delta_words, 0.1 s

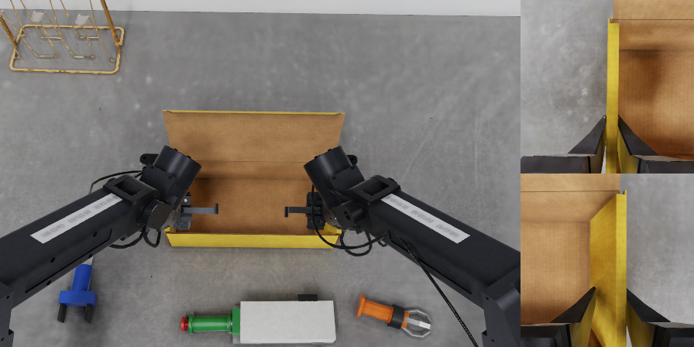R 134 810 335, -3 94 34, 100 3 0, 26. L -145 810 337, -1 93 37, 100 1 -1, 8. Camera 853, 1 89 45, 100 -1 0

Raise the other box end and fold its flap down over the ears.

R right 6 away 6 tipaway 1 cw 1 tipright 1 close 16 L right 0 tipaway 0 close 8
